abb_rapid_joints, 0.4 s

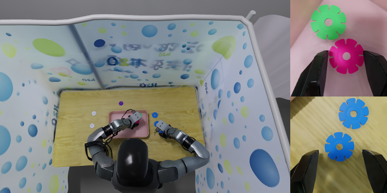R joints -45 -71 50 -23 59 50 10, 232 -148 34, 25 33 -91, 79 -61 -1, 50. L joints -59 41 -56 -3 -63 57 7, 288 28 14, 31 -41 -86, -80 -61 0, 40. Camera 44 -23 1134, 36 0 -93, 4 -100 2
T_ROB_R: MoveAbsJ [-44.6,-70.7,49.5,-22.9,59.2,49.8,10.1], vmax, fine, tool0;
T_ROB_R: g_MoveTo 49.7;
T_ROB_L: MoveAbsJ [-59.1,41.3,-56.4,-2.6,-63.4,56.6,7.3], vmax, fine, tool0;
T_ROB_L: g_MoveTo 39.5;

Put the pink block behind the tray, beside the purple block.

T_ROB_L: MoveAbsJ [-60.7,40.5,-55.4,-2.5,-65.0,60.1,8.4], vmax, fine, tool0;
T_ROB_L: g_MoveTo 32.1;
